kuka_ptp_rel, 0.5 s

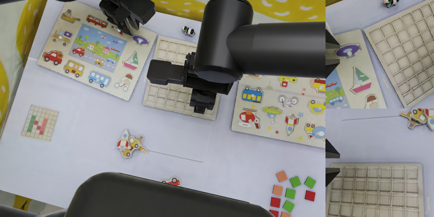R joints -98 -13 117 -106 -85 67 11, 293 -42 103, -17 -7 -98, 98 5 -18, 16. L joints -87 42 -119 -78 21 1 -55, 464 197 76, -13 -25 -96, -90 44 1, 17. Camera 149 20 821, 15 4 -99, 26 -97 0

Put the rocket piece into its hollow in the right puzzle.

R: PTP_REL {A1 14.42, A2 0.06, A3 -7.49, A4 -6.35, A5 2.58, A6 -7.27, A7 -13.69}
R: GRIP(16.8)
L: PTP_REL {A1 0.00, A2 0.02, A3 0.15, A4 0.00, A5 0.00, A6 -0.03, A7 0.00}
L: GRIP(17.2)
